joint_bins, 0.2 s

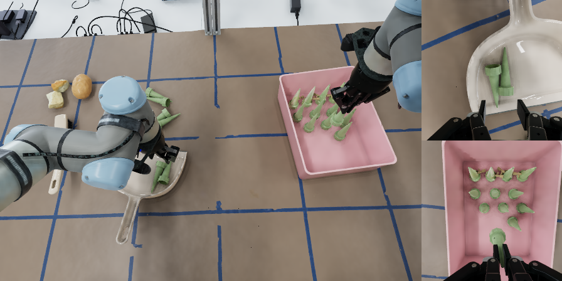R joints 80 -84 106 -112 -91 -17, 529 -335 196, 0 0 -100, 11 -99 0, 10. L joints -100 -100 -119 -50 90 189, 452 155 93, 0 -1 -100, 34 94 -1, 48. Camera 177 -14 797, 42 3 -91, -2 -100 -5

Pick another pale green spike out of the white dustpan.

128 131 132 121 128 128 0 128 124 126 134 128 126 141
